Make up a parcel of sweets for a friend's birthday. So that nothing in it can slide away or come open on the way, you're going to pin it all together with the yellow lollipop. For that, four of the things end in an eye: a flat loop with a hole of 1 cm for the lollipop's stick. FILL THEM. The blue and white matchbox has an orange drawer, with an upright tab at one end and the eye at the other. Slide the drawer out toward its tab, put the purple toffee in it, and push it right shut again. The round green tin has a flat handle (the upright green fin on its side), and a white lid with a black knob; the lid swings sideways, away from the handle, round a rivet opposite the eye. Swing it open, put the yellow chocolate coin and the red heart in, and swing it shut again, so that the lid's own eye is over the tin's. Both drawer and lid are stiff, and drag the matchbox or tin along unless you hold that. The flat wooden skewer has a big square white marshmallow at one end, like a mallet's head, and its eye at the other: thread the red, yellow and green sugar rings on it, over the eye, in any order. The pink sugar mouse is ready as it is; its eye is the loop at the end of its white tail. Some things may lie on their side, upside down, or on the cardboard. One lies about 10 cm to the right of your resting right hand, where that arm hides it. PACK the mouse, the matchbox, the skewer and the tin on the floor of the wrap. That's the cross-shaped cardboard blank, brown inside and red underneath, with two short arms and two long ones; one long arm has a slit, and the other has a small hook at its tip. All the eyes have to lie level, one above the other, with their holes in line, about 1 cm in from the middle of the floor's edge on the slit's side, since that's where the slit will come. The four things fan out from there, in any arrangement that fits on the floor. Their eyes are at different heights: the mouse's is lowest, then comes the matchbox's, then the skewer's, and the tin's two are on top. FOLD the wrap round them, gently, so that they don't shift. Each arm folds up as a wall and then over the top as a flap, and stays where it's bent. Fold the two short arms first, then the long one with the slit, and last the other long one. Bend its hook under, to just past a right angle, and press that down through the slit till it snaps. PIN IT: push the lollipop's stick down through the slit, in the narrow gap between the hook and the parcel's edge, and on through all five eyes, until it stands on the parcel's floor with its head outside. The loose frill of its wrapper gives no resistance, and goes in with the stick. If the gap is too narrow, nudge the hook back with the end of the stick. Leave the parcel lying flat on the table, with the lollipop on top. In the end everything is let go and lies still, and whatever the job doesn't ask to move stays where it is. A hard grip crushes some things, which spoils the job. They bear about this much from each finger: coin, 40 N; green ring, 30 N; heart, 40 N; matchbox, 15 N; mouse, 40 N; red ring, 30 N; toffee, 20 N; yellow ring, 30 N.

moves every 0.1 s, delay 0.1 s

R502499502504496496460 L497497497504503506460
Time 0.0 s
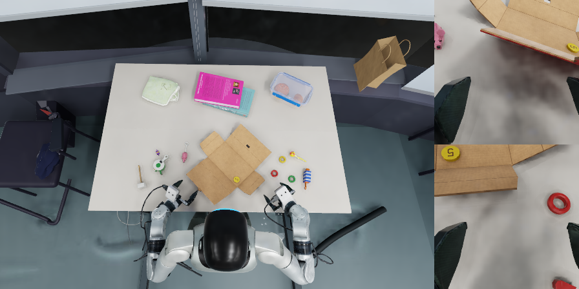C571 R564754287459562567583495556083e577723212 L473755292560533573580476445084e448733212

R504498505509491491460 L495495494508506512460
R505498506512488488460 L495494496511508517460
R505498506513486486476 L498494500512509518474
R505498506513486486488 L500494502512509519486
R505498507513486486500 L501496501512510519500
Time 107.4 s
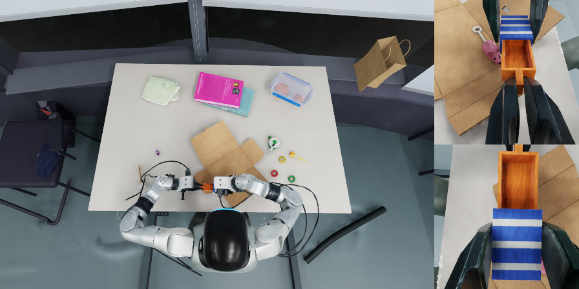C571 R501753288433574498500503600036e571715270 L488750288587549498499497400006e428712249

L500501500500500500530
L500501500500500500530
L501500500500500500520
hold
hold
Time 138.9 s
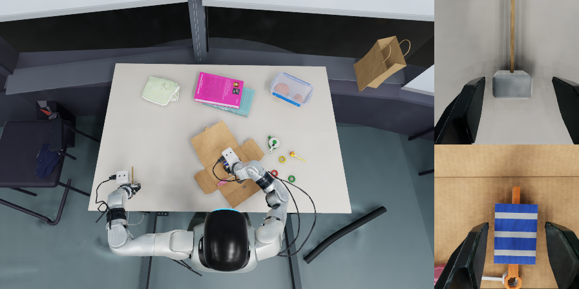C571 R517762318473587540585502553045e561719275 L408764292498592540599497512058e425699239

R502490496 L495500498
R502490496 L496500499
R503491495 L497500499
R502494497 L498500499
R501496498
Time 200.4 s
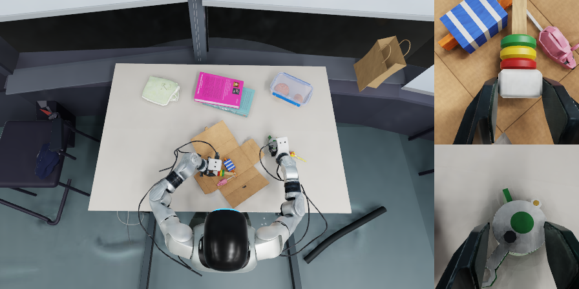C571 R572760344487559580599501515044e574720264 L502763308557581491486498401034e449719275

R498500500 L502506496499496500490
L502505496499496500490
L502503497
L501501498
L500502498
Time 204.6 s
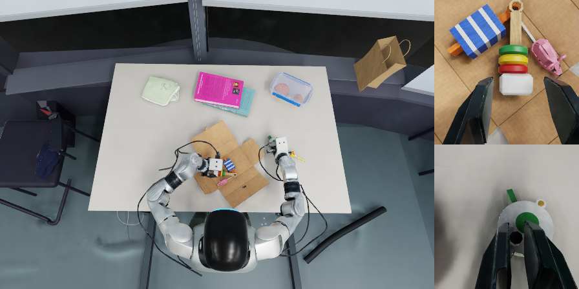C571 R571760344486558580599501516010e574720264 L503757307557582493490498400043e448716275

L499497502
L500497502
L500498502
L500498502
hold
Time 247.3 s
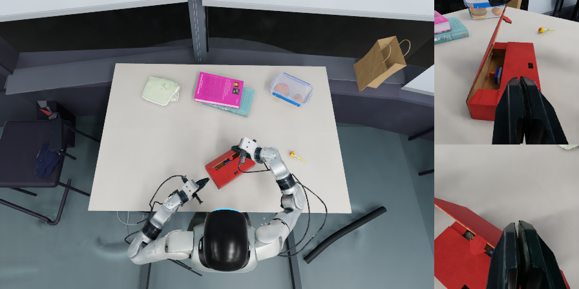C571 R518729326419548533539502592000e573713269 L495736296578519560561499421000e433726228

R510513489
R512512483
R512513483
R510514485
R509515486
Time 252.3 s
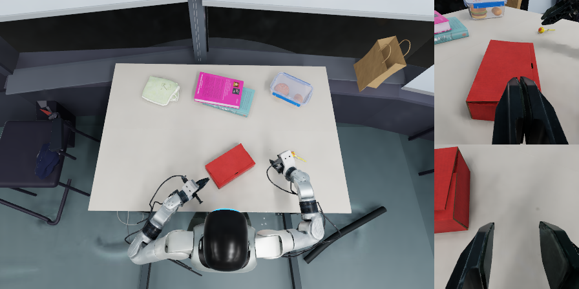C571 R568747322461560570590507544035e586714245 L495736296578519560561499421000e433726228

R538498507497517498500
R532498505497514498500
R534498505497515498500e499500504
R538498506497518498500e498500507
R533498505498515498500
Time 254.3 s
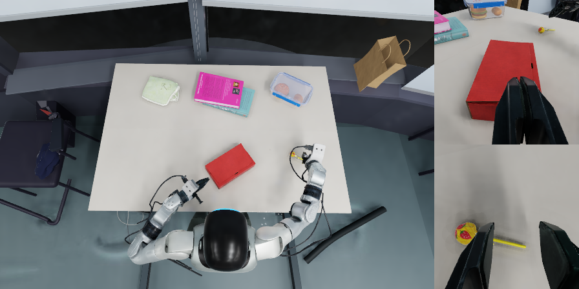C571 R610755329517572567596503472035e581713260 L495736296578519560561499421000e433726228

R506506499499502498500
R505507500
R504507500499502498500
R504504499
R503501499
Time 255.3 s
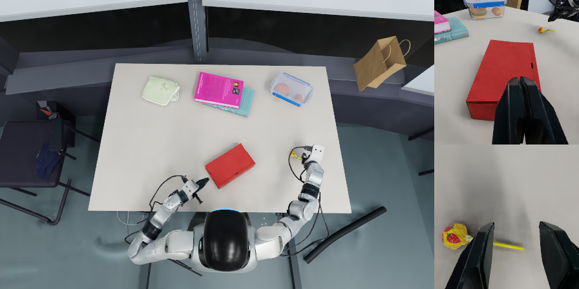C571 R611759329521572566595502468035e579714262 L495736296578519560561499421000e433726228

R501498500
hold
hold
hold
hold
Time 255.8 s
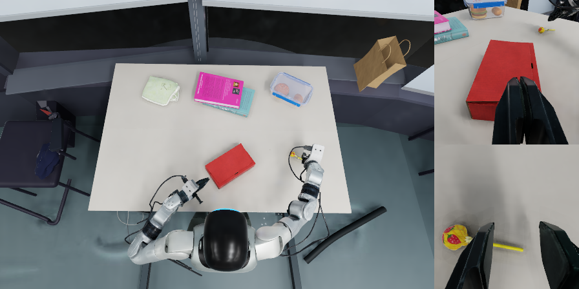C571 R611758329521572566595501469035e579714262 L495736296578519560561499421000e433726228

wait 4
R502505504502506499500
R504511507504513498500
R504515510507517498500
R503516512508518498500
R503517510506513498500
R503520506503508499500
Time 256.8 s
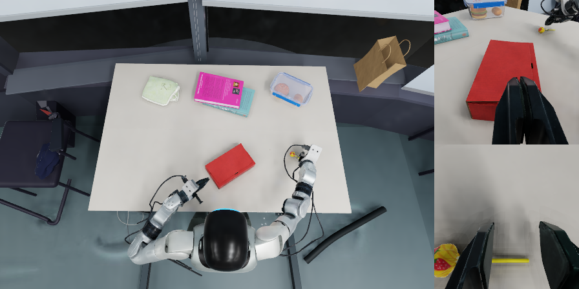C571 R612764332535568565587501451035e575717265 L495736296578519560561499421000e433726228

R504515500500504498500
R501511497
R500506495498495499500
R496502497500495499500
R495501493500492499500e515520473
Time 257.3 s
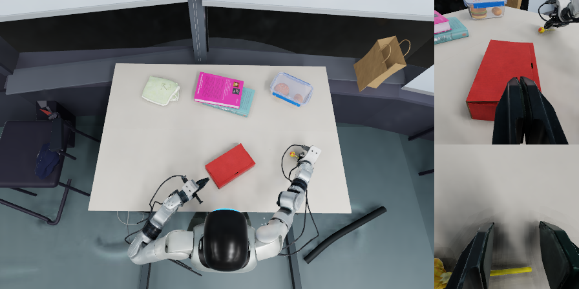C571 R614768332540566564585501447035e572716269 L495736296578519560561499421000e433726228

R492500491499489500500
R490501489499485501500
R488502490499484502500
R487501490500483502500
R485502491500484502500
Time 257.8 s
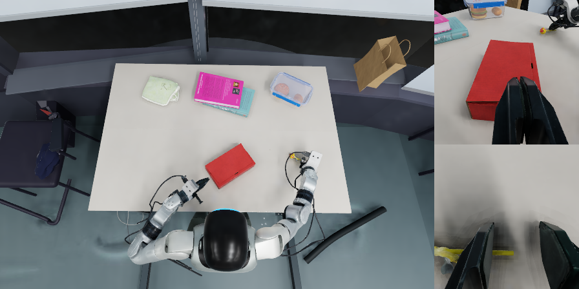C571 R614768326530565570592499462035e578721258 L495736296578519560561499421000e433726228

R484502491500484501500
R483501493500485501500
R483502492500485501500
R485493496499488502500
R489483499499492502500
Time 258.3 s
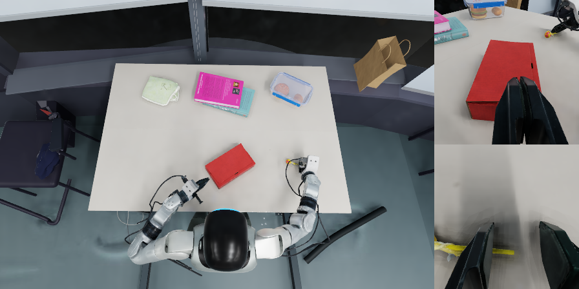C571 R609767322514565574598499483035e581721251 L495736296578519560561499421000e433726228

R485480500497490502500
R480481501495487502500
R477483501494484501500
R476485501493483501500
R484490500496488501500
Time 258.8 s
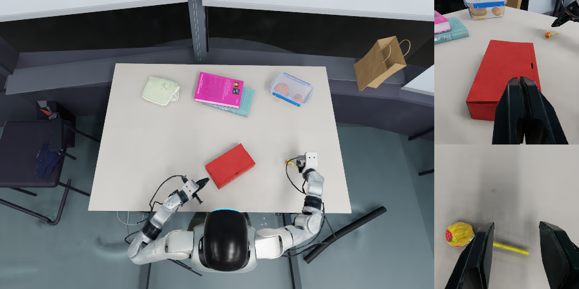C571 R602759323499570572600500501035e584716250 L495736296578519560561499421000e433726228

R493497499497495501500
hold
hold
hold
R501498501
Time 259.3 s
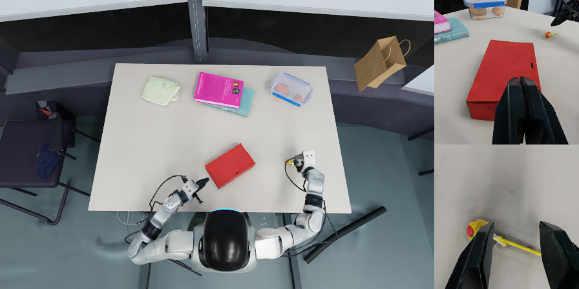C571 R598758323493572569600501509035e585714251 L495736296578519560561499421000e433726228

R502498501
R502499501
hold
hold
hold
hold
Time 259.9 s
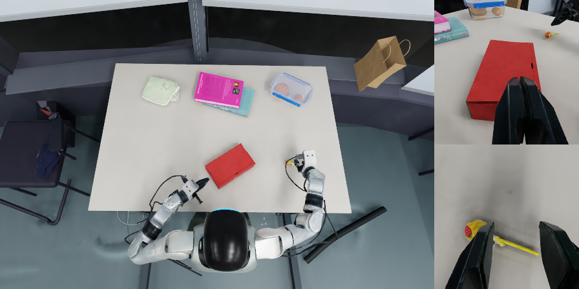C571 R599757323493572569600501508035e585714252 L495736296578519560561499421000e433726228

R499505497498492499508
R500511493496485499508
R501517490494481498505
R503519488494482497500
R501517490494486498500
R501516491496492498500
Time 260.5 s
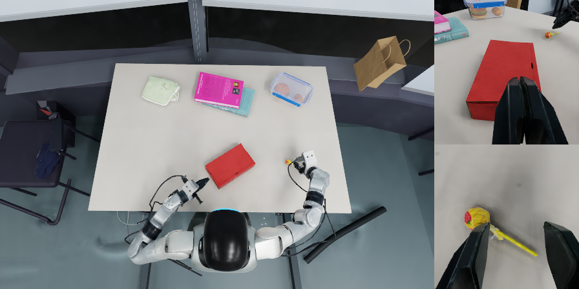C571 R599760322480575564596501529043e583713256 L495736296578519560561499421000e433726228

R501515494497496499500
R499514496498497499500
R499514496498498500500
R500512496
R499512497498498500500
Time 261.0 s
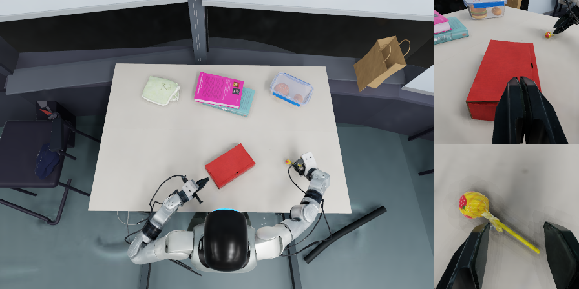C571 R599765320477576561594501534043e581714259 L495736296578519560561499421000e433726228

R499509497
R500507496
R500505496
R500504497
R499504498
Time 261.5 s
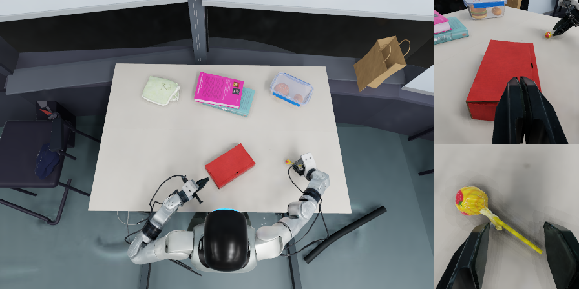C571 R600766320477576560594501535043e579714262 L495736296578519560561499421000e433726228

R498503498
R498503499e501502497
hold
hold
hold
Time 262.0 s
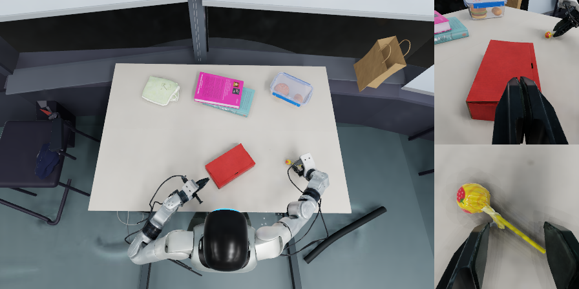C571 R599767320477577559593501535043e579715262 L495736296578519560561499421000e433726228

hold
hold
R499501501500500500494
R500502500500500500494
R500502500500500500489
R501501499500500500489
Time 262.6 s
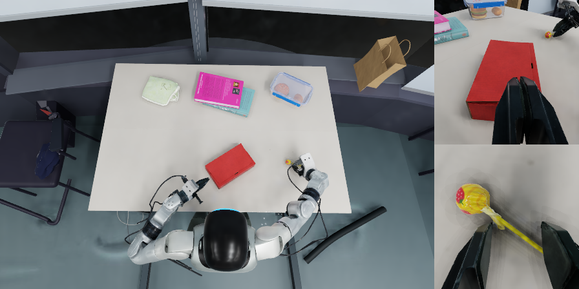C571 R599768320477577559594501535037e578715263 L495736296578519560561499421000e433726228

R500501499500500500489
R500500500500500500489
R500500500500500500489
R501500499500500500489
R501500499500500500490
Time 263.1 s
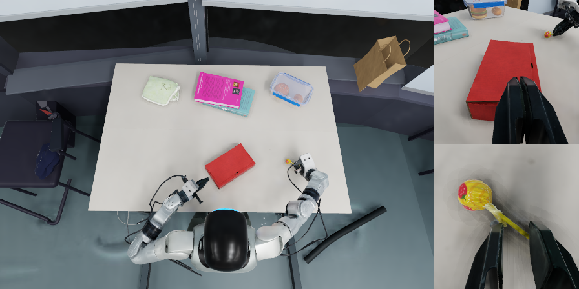C571 R599768320476577559593501536017e578715263 L495736296578519560561499421000e433726228

R501500500500500500492
R501501499500501500494
R500501500500500500495
hold
hold
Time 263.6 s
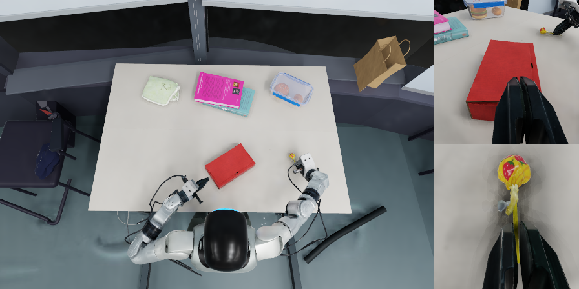C571 R599768320477577560594501535003e578715263 L495736296578519560561499421000e433726228

hold
Re502501497
R499500500499500500504e502501496
hold
hold
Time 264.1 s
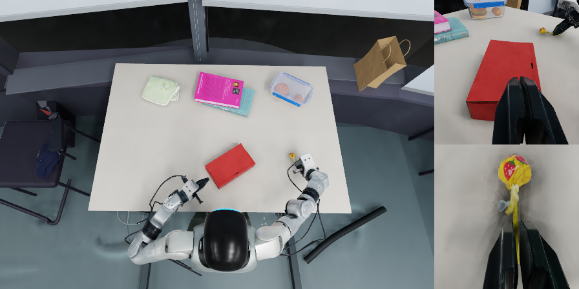C571 R599768320477577560594501535003e578715263 L495736296578519560561499421000e433726228

hold
hold
hold
hold
hold
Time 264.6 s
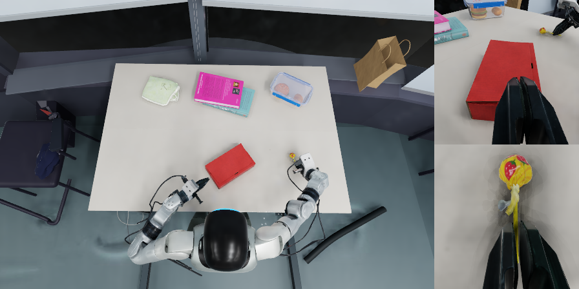C571 R599768320477577559594502535003e578715263 L495736296578519560561499421000e433726228

hold
hold
R500488500 L505498499497504496540
R500475500 L509495498494509493540
R484473498506497504500 L511495497491511492535
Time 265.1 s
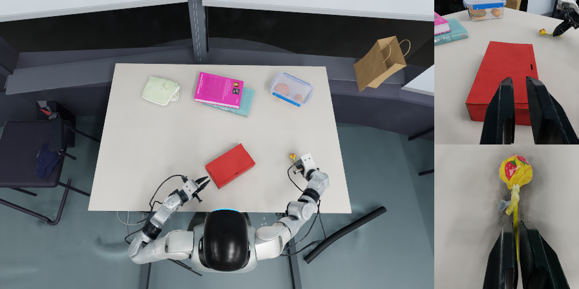C571 R600767318477579557594502535003e579716260 L496735296580518558559497419021e433726229

R468474499512495508500 L510497496490511493516
R462479498515494509500 L508498496491509493505
R461475501517495509500 L508497497491509493500
R461475500518495509500 L508497497492509493500
R463478499516495510500 L508497498492509494500
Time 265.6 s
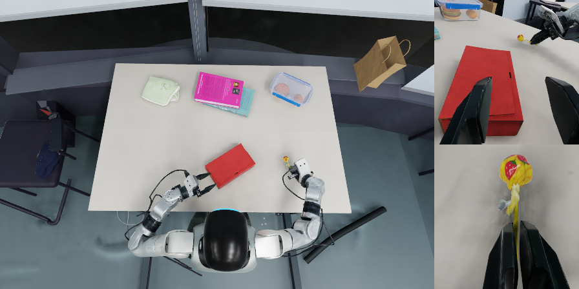C571 R587763314466570563591506542003e583721244 L500733295589515543545483412045e433726235

R464477498516495510500 L507497497492508494500
R464477497517495510500 L508496497492509493500
R466480495515496509500 L507496497492508494500
R466479496516496509500 L504498499494505496500
R465479494516495509500 L502500499497502498500
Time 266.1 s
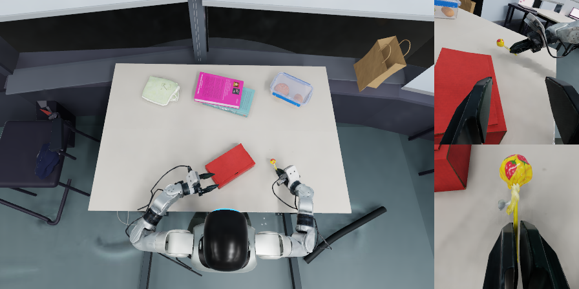C571 R571758310453552571586510550003e581726234 L503731294595511530532471410045e433727241

R467481494515495508500
R467481493515495508500
R466482491515495509500
R467485490514496508500
R466486490514495508500
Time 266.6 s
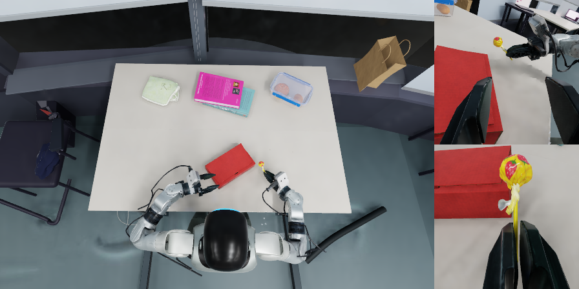C571 R555753306442531575581511558003e575732227 L504731293595510529531469410045e434727241

R464486489514495508500
R466487489513495508500
R465487488513495508500
R463487487514494508500
R465488487513495508500
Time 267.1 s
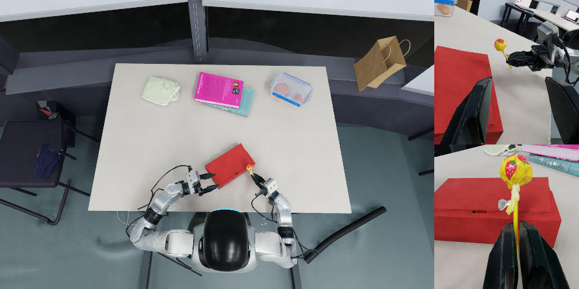C571 R540749302434510575575509565003e568736223 L504731293595510529531469410045e434727241

R464488487513494508500
R464490486512494508500
R465491486511495508500
R477493490508496505500
R481494491507497505500
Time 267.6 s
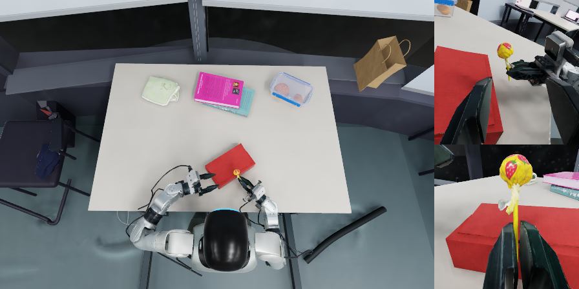C571 R526745298429491570569505572003e560740221 L504731293595510529531469410045e434727241

R482495492506497505500
R481494492506497505500
R484495493505497504500
R486495494505498504500
R488495494504498503500
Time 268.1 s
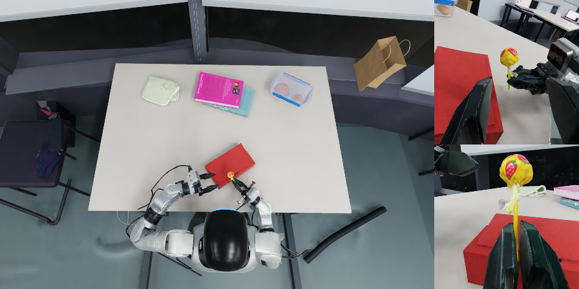C571 R519744296427482566567503575003e556742221 L504731293595510529531469410045e434727241

R489496495504498503500
R489496495503498503500
R489496495503498503500
R491496495503498503500
R494496496502499502500
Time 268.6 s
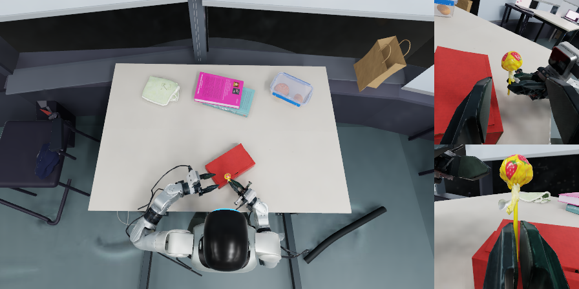C571 R516743295426478563565501576003e554742222 L504731293595510529531469410045e434727241

R496497497
R496497497
R497496497
R497496497
R498497498
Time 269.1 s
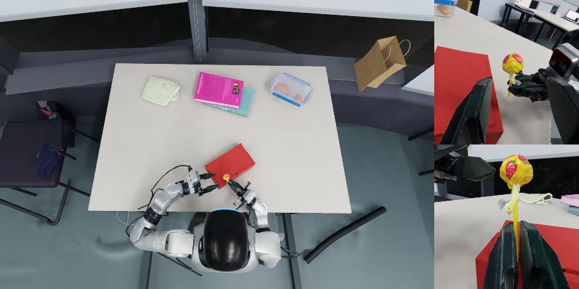C571 R515743294425477563564501577003e553743222 L504731293595510529531469410045e434727241

R499498499
hold
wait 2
L508502503501501503500
L516504505502501506500
L521508505502501508500
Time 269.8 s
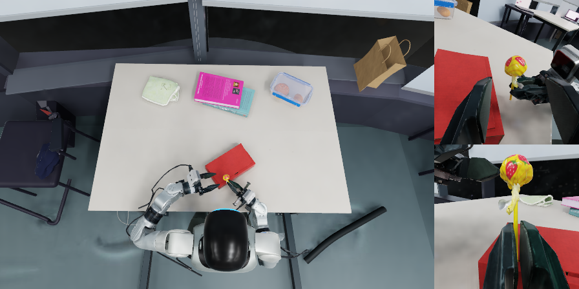C571 R514743294426476562564501577003e553743222 L505730294595510529531471409045e434727243

L519511503501501507500
L516510502501500506500
L509508501501500505500
L507507501500500504500
L507505501
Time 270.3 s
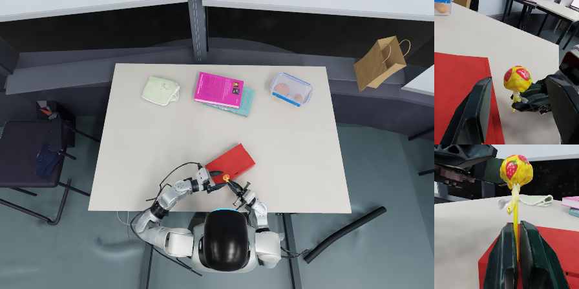C571 R514743294426476562564501577003e553743222 L512732296595516528531474409045e437729249

L509505502
L508506503
L508506503
L507505502
L504505501
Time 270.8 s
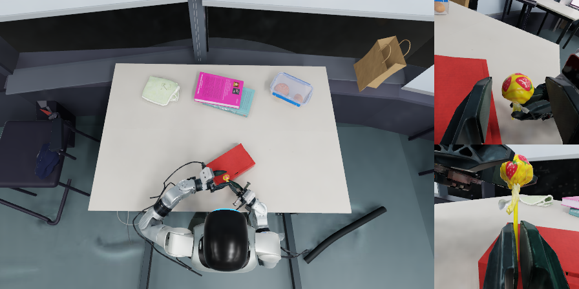C571 R514743294426476562564501577003e553743222 L516733297595516528531474408045e439731251

L502504501
L500503501
L500502501
L500502500
L500502500
hold
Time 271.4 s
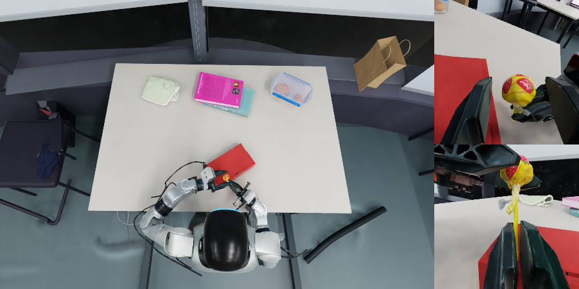C571 R514743294426476562564501577003e553743222 L516733297595517528532474409045e440731252

hold
hold
hold
hold
L500500500501500500466
L500500500500500500466
